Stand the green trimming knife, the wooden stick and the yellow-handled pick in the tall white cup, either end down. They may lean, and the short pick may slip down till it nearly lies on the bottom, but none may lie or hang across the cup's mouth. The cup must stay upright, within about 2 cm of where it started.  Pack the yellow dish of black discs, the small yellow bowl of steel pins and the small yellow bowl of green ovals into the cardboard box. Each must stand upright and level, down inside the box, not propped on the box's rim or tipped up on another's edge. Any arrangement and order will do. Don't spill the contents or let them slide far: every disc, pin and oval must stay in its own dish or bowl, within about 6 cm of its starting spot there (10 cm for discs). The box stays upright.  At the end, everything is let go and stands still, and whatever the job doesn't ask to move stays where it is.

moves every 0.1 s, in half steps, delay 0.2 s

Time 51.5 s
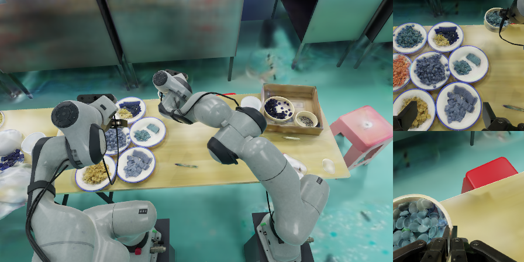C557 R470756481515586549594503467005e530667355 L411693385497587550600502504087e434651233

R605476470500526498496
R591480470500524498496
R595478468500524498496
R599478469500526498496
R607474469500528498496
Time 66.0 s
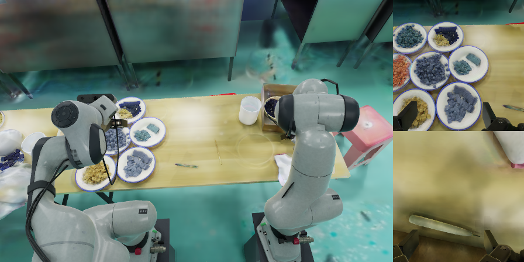C557 R624790427493592538402500481088e582639355 L411693385497587550600502504087e434651233

R494498497
R497498495
R499498496
R499498496
R499498496
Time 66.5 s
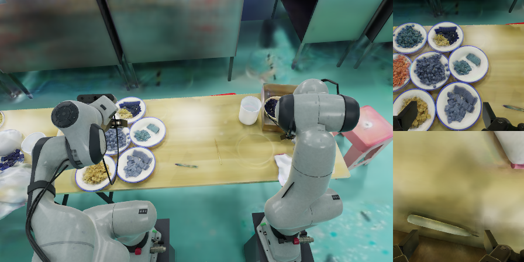C557 R623791427492592538402500480088e582639355 L411693385497587550600502504087e434651233

R499498496
R499498496
R499498496
R498496498
R498496498
R498496500
R498496500
R500496500
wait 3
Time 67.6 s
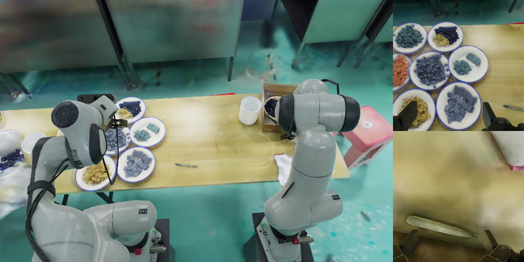C557 R623790426492592538402500480088e583638355 L411693385497587550600502504087e434651233

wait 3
R501502506
R501504514
R503506519
R504510523
R504514523
R506520521
R507526518
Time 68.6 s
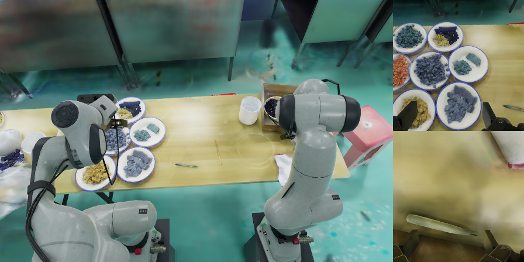C557 R623790427491592539402499480088e583638354 L411693385497587550600502504087e434651233

R507530516
R507532516
R509530518
R509528518
R509524518
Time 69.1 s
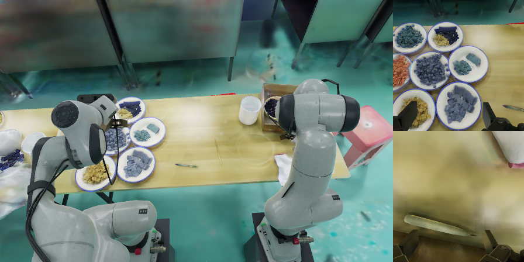C557 R623791427491592539402499480088e583639355 L411693385497587550600502504087e434651233

R507522516
R508520514
R505520507
R504520503
R499520494
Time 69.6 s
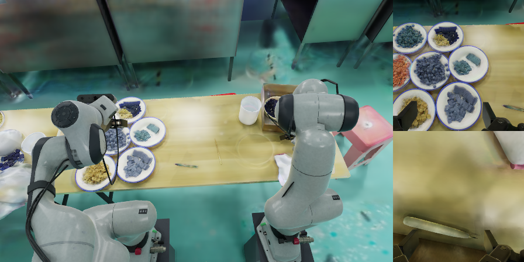C557 R623792427491592539402499480088e583639356 L411693385497587550600502504087e434651233

R497520483
R493518472
R490516468
R486514465
R483514458
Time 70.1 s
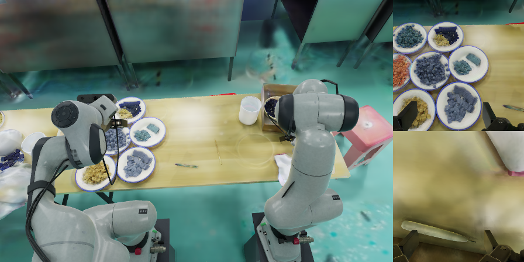C557 R622792425491591540402500480088e583639355 L411693385497587550600502504087e434651233

R483514460494502499500
R482514462494502499500
R485508471494502497500
R488504477494502497500
R493492481496496497500
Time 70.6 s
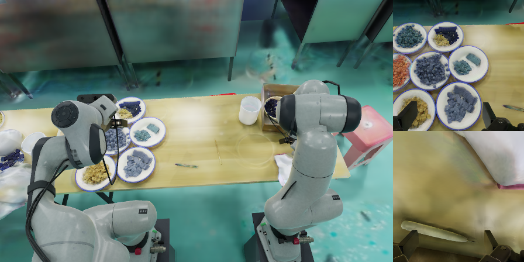C557 R621792421491591541402499480088e583638354 L411693385497587550600502504087e434651233

R499482486498492498500
R508476487504480499500
R519474487510468500500
R529476487517456505485
R535478484519452507485
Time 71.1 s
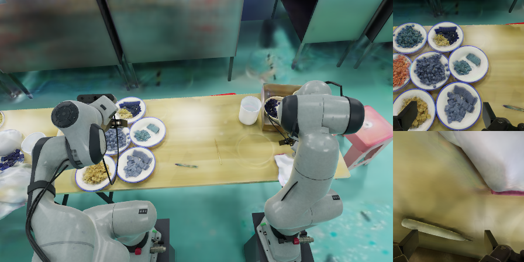C557 R620791420490591541403500475088e584636351 L411693385497587550600502504087e434651233

R529486485513464506485
R523488486511466506481
R512492488507466505483
R510494490507466507483
R510496492503476505500
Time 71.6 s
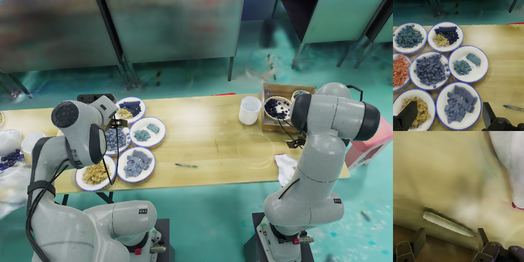C557 R626787418475584548412501453065e591634348 L411693385497587550600502504087e434651233

R517498495503476505483
R519500497503474505483
R523502498503472505483
R525508496502476502500
R525516496500480502500
